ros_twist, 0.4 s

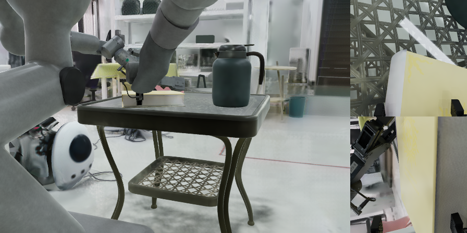R 299 -116 396, 85 45 -27, -23 -13 -96, 70. L 460 -134 383, 12 -76 -64, -69 -53 50, 70. Camera -695 -595 500, 93 32 -18, 33 -95 0

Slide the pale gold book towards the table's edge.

right_twist: {linear: {x: -0.013, y: 0.060, z: 0.000}, angular: {x: 0.00, y: 0.00, z: -0.04}}
right_gripper: {position: 0.070}
left_twist: {linear: {x: -0.041, y: -0.075, z: 0.000}, angular: {x: 0.01, y: 0.00, z: -0.10}}
left_gripper: {position: 0.070}
